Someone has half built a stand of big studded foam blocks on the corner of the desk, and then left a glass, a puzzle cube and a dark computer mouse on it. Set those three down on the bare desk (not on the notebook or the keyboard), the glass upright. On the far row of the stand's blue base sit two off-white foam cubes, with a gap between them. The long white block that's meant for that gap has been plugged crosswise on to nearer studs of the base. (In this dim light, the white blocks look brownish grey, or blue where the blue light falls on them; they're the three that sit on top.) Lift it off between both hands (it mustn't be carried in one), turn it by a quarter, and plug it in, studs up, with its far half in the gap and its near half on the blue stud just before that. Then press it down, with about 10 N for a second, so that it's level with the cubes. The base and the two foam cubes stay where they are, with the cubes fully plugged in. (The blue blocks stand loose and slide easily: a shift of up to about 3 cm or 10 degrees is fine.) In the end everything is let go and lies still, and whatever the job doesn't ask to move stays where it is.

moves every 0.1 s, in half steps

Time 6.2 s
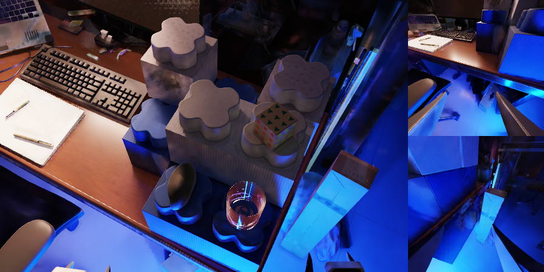C558 R573723306501525597600496499088 L431726300514533594599495487088

L524476509499502498500
L546452518498506497500
L562416528503506493500
L565404533504504491500
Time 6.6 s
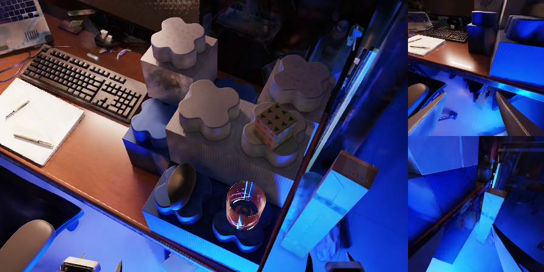C558 R573723306501525597600496499088 L441718303520537591598494480088

L570406534503504489500
L569410533501504490500
L571410532501504490500
L571412532498504489500
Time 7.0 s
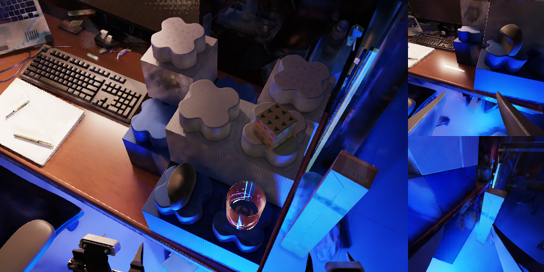C558 R573723306501525597600496499088 L454704309526536589597490476088

L570416530496506490500
L570418530496506493500
L572418529496506493500
L571420527496506493500
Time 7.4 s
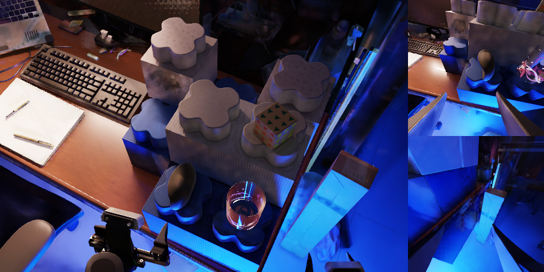C558 R573723306501525597600496499088 L471686316533538586594484470088

L560432522496506493500
L549444519495504496500
L527470509
L508488502
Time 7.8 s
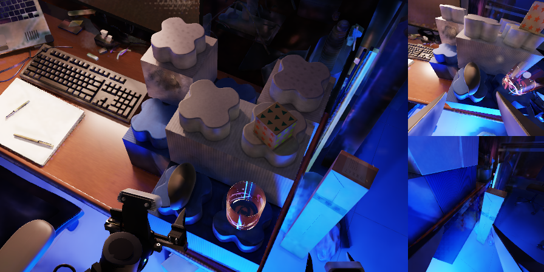C558 R573723306501525597600496499088 L479678319537539584593482468088

L499496498
L500492500
L500492500
L500492500
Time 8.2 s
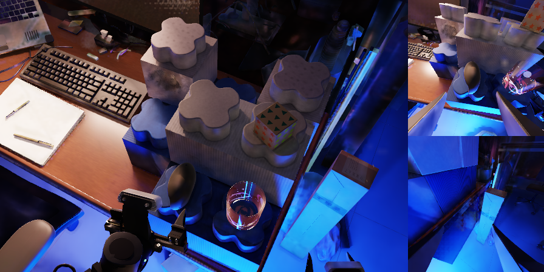C558 R573723306501525597600496499088 L479678319536540584593482468088

L498494501
L498494501
hold
hold
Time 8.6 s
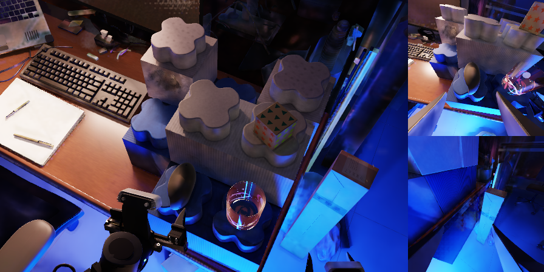C558 R573723306501525597600496499088 L479677319536539584593482468088

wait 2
L509514523
L519530547500498500500
L527540559
L528540558
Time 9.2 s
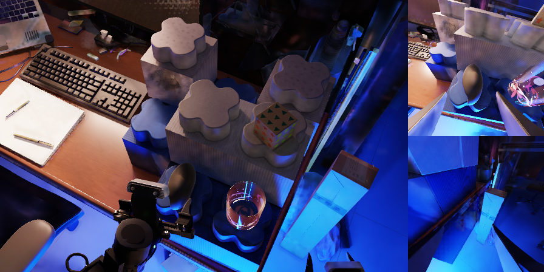C558 R573723306501525597600496499088 L482683327535540585594481471088

L528538558
L531538558
L525530545
L521516534
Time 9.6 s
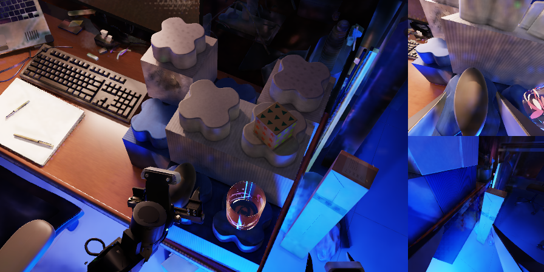C558 R573723306501525597600496499088 L486691337534541584594481471088

L513502518503502498460
L507498507503502498460
L504496502502502499460
L504498500502502499471
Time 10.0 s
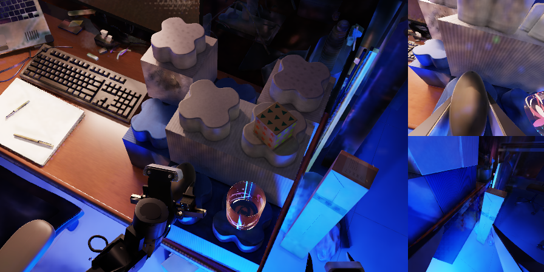C558 R573723306501525597600496499088 L487691338535540585594481471051

L503500501500502500475
L503500501500502500475
L503500501500502500475
L503472501
L502442499
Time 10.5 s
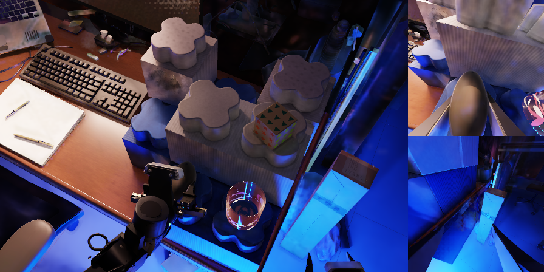C558 R573723306501525597600496499088 L488688339535540584593481470051

L500428500
L498434497
L497464495
L496488498
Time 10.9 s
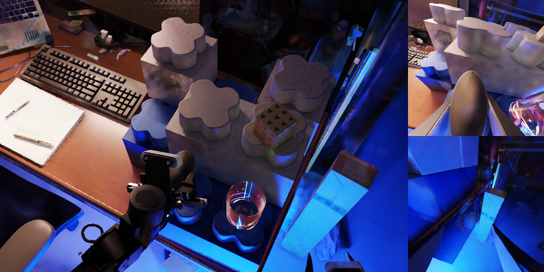C558 R573723306501525597600496499088 L488678339536539585593480470051

L496502498
hold
L498496501
L498496501
L497496499
L497496499
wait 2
L472502512
L446508523502502499490
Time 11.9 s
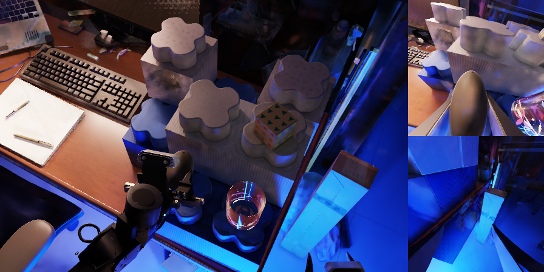C558 R573723306501525597600496499088 L484678340535540585594481470051

L433514529
L440514528502506499490
L443512526502508499490
L443510526502508499490
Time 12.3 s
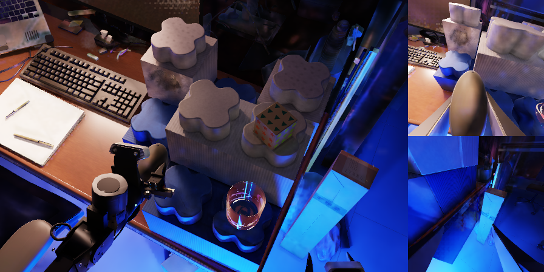C558 R573723306501525597600496499088 L470681346535540585594481470051

L443512526502508499490
L443512526502508499490
L444514527502508499490
L445516529500510500490
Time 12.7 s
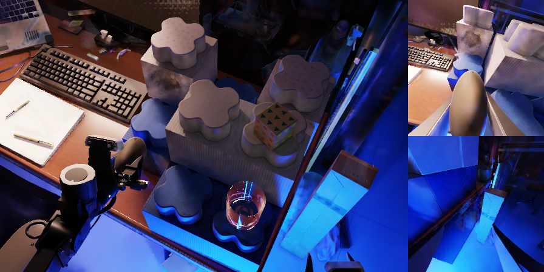C558 R573723306501525597600496499088 L457683351537539584593480469051

L446524531500510500490
L447524532500510500490
L452524536502510499490
L455526537502510499490
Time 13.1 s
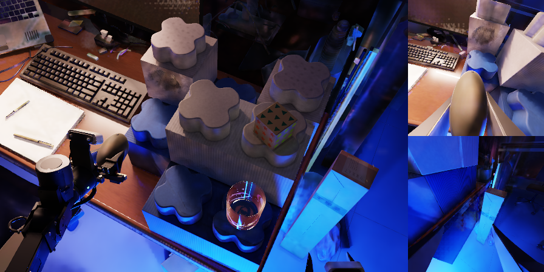C558 R573723306501525597600496499088 L444689358539541583592480467051

L460528538503510498490
L462530542503508498490
L468536543503508498490
L471538544503510498490
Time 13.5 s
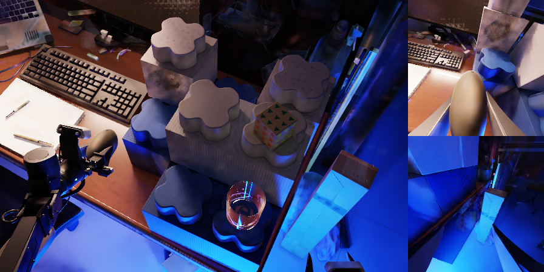C558 R573723306501525597600496499088 L436697366540541582591479465051

L476542545503510498490
L480544548503510498490
L486546546503508498490
L489548544503508498490
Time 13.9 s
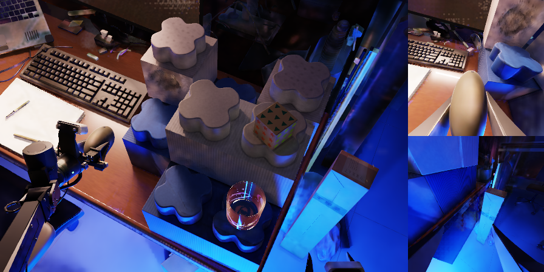C558 R573723306501525597600496499088 L431707375543541581590479463051

L492550545503508498490
L493550546504508500490
L492550545504508500490
L494550544503508498490
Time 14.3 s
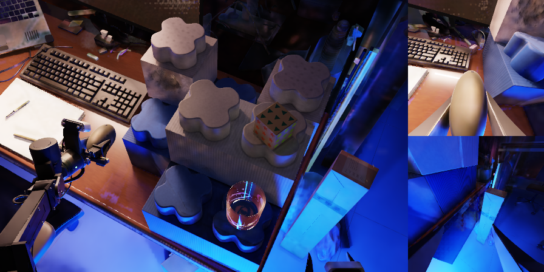C558 R573723306501525597600496499088 L428718384544540580590479461051

L496554540503508498490
L500558538502508499490
L504556530502508499490
L506550522502506499490
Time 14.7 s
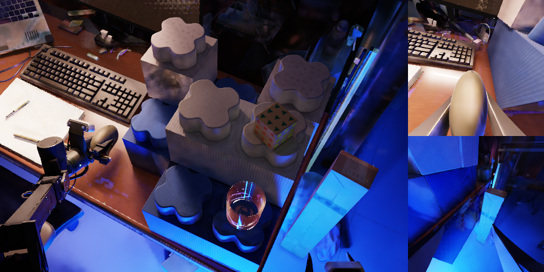C558 R573723306501525597600496499088 L427730391545541579589479460051

L508538516503506498490
L508518509503506498490
L510514505503506498490
L512516504503506498490
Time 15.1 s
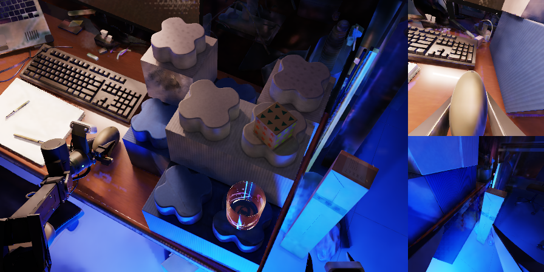C558 R573723306501525597600496499088 L426735394546540579589480459051

L513522502
L513520502
L511516503
L510514501
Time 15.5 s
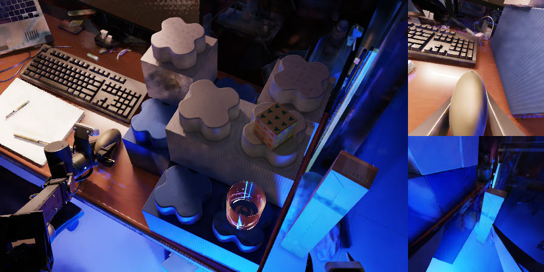C558 R573723306501525597600496499088 L427739394546540579589480459051

L509514499
L507514500
L506512499
L505506497501502497527
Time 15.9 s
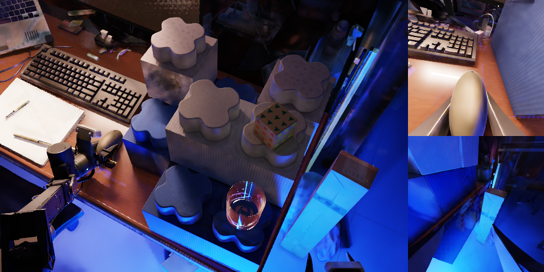C558 R573723306501525597600496499088 L428741395546540579589480458053

L506502499501502497527
L507504496498502497521
L506508494
L506508494
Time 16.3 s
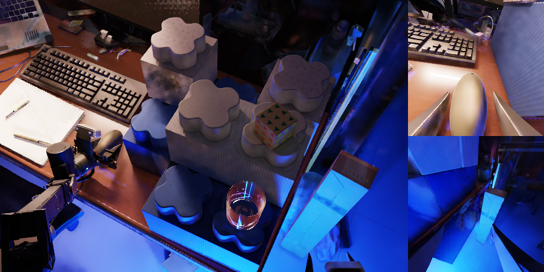C558 R573723306501525597600496499088 L428740395546539580589481458077

L506508494
L506506494
L502506496
L501504497
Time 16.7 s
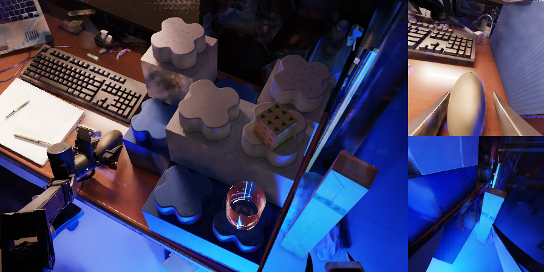C558 R573723306501525597600496499088 L428741394547539579588479457077

hold
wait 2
L484484482500502500507
L470466462500502500507
L466456467
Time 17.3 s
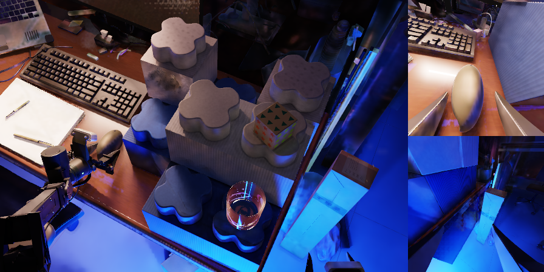C558 R573723306501525597600496499088 L425739390548540578588477458083

L476442468509500504500
L487442456509504504500
L490434450511506503500
L489452471508504502500
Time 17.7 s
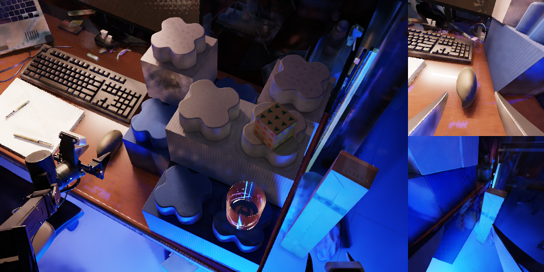C558 R573723306501525597600496499088 L423728382549537579587479455083

L498456473508504502500
L511450460511506503500
L516432453515508502500
L508448474514506503500
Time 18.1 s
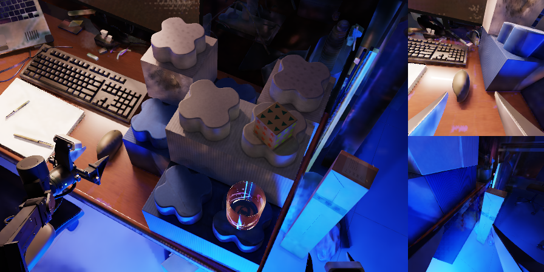C558 R573723306501525597600496499088 L425720375552533579585482451083

L507452472512504504500
L509448461511504503500
L512430455515506502500
L507452472511506503500
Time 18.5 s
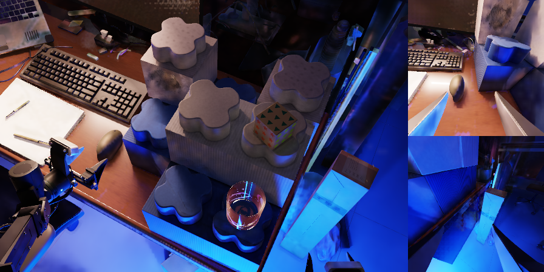C558 R573723306501525597600496499088 L427710368555528579584486447083

L510458470511506503500
L515452460511504503500
L520436452515506502500
L513456471511504503500
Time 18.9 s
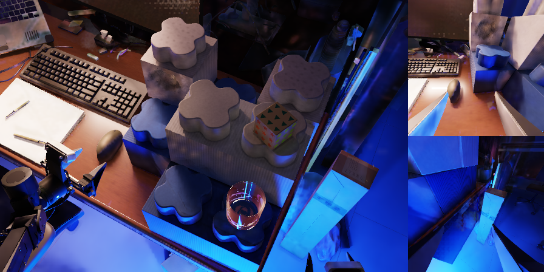C558 R573723306501525597600496499088 L429701361557524579582490444083

R496468509500492500500 L526454458510506501500
R492436517503486501500 L542442439513506502500
R486412523508482502500 L550436439515508502500
R485416521508482502500 L547450450513506502500
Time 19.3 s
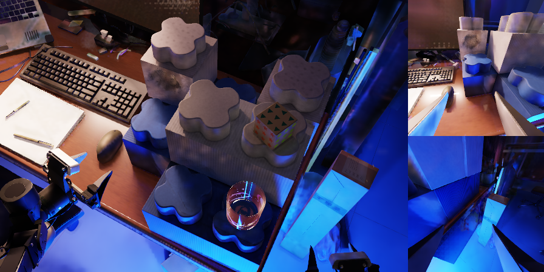C558 R572715309496525597600497505088 L436692351560518578579496439083

R487426517504482500500 L546468456508502498500
R487426517504482500500 L545472458506500499500
R487428517503482501500 L549474461506500499500
R487432517503482501500 L551476464506500499500
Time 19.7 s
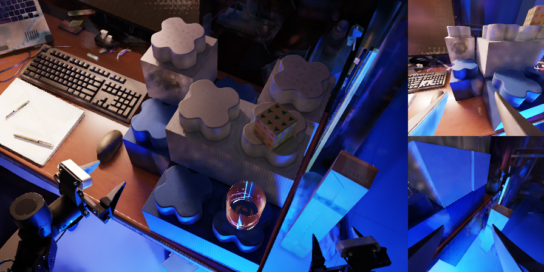C558 R570699313484522596599498517088 L448686341564514576577498436083

R486434516503484501500 L554484465506498499500
R486434516501484502500 L555488467504498500500
R489434516501484502500 L557488470504498500500
R489434516501482502500 L557490470503498498500
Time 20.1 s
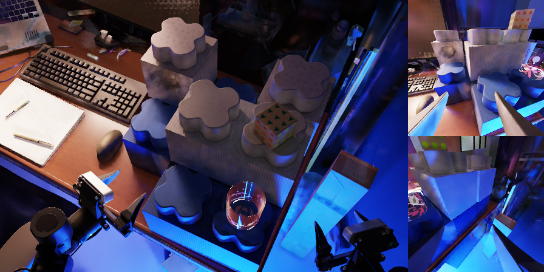C558 R569687316476520595597498525088 L459684335566512575575499434083

R486436516501482502500 L557494470
R485434514501482502500 L556494473503496498500
R482436516501484502500 L556494473505496497500
R481438519501484502500 L556492473505496497500
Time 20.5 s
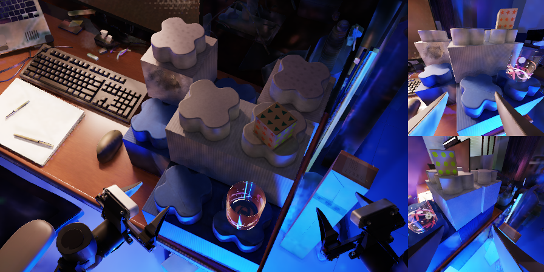C558 R566672320465518592593499536088 L474685326568511573573499432083

R476440522501484502500 L556488473505496497500
R471442522501484502500 L557488474505496497500
R467444523501484502500 L555490475505496497500
R465446524501484502500 L555490475505496497500
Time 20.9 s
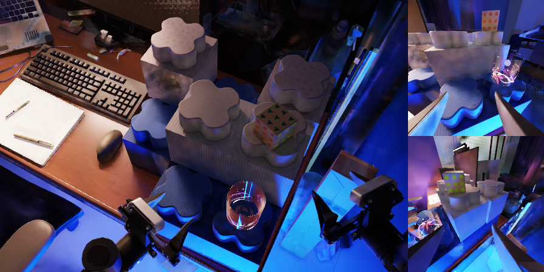C558 R561661325455517588589499546088 L487684320569509572572500431083

R463450527499484503500 L557490474505496497500
R460452527499484503500 L557488474506496494500
R460458527499486503500 L552484478506496494500
R464466522499490503500 L543480483506496494500
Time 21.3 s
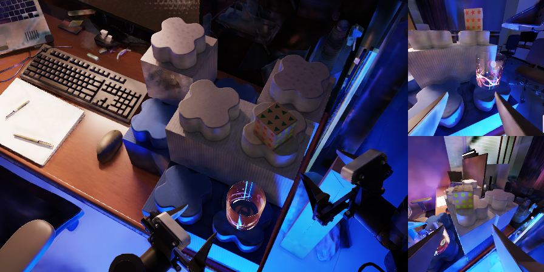C558 R553652330446515583584499555088 L499684313570508571571500430083

R472474519498492501500 L534480486504494495500
R479480515 L527484490504494495500
R482484513498498501500 L522486494504496495500
R487488510499498503500 L517486497504496495500
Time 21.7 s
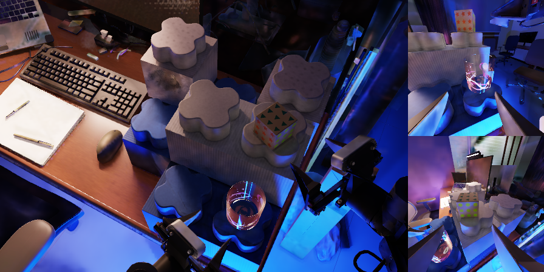C558 R548648333443516580581500558088 L505684310570506571571500429083

R491488508 L513484499504496495500
R491488508501498502500 L512484500504496495500
R493486507 L511486498502496496500
R493488507500498500500 L511486498
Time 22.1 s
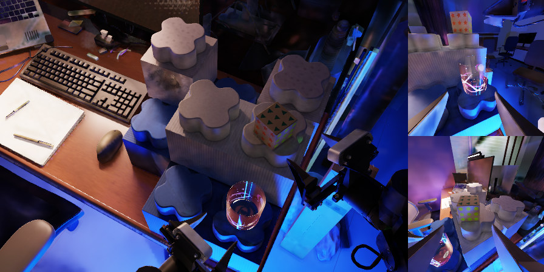C558 R547646335441515580581500559088 L508683309571506571571500429083

R491488505 L509486499
R495494503 L504488502
R498498501 L500488504
L499490506
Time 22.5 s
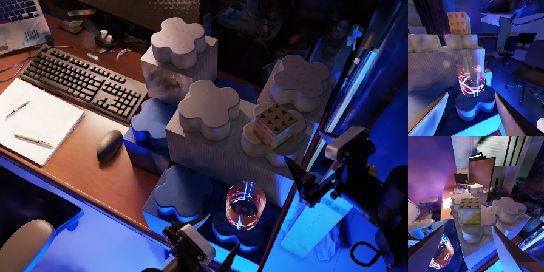C558 R545645336440515579580500560088 L509683308570506571571500429083

L499490506
L498490504
L498488504
L498490504
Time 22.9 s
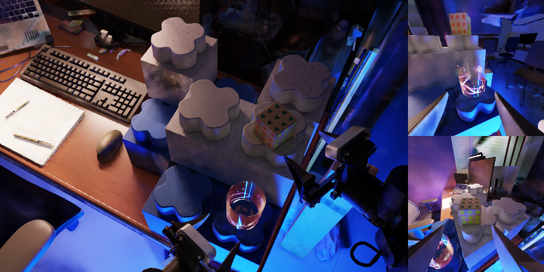C558 R545645336441515579580500560088 L509682308570505572572500430083

L499494503
hold
hold
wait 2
R484504519500498500500 L514500515
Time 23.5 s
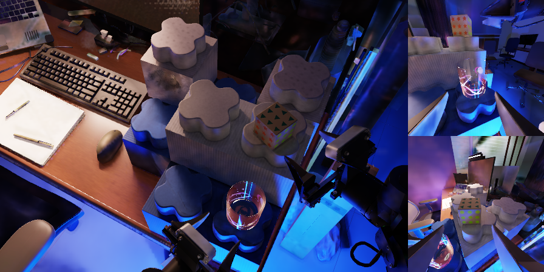C558 R545645336441515579580500560088 L510682309569504572572500431083

R467510539 L528500530
R461514555 L538500540
R458508558 L542500542
R461502555 L542500538
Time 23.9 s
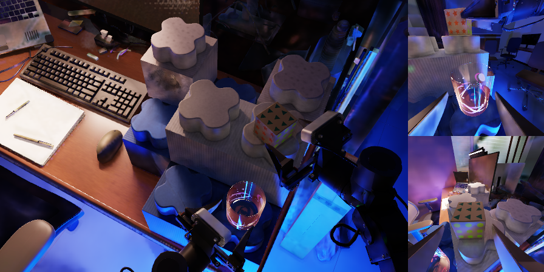C558 R537649346440517578579501561088 L517682317568504573573500431083

R464500552 L537500534
R482498532504500502460 L523498519502502499476
R495494510504500502460 L508498505502502499476
R500490500506500501469 L502498499502502499484
